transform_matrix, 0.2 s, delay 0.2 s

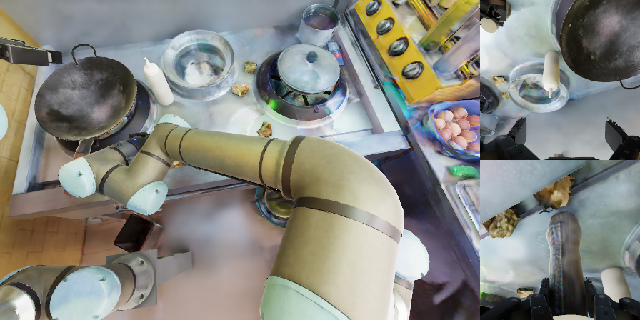R 419 215 139, 63 -32 -71, 45 89 -1, 41. L 498 380 427, 60 -30 -74, 45 89 0, 88. Camera 74 12 774, 35 -5 -94, -13 -99 0
right matrix: -0.635 0.454 0.625 0.419 0.319 0.891 -0.323 0.215 -0.704 -0.006 -0.711 0.139; gripper: 0.041
left matrix: -0.661 0.454 0.598 0.498 0.337 0.891 -0.305 0.380 -0.671 0.000 -0.742 0.427; gripper: 0.088

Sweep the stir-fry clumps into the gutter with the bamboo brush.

right matrix: -0.634 0.454 0.626 0.420 0.321 0.891 -0.321 0.215 -0.703 -0.002 -0.711 0.158; gripper: 0.001
left matrix: -0.661 0.454 0.597 0.498 0.337 0.891 -0.304 0.380 -0.670 0.000 -0.742 0.427
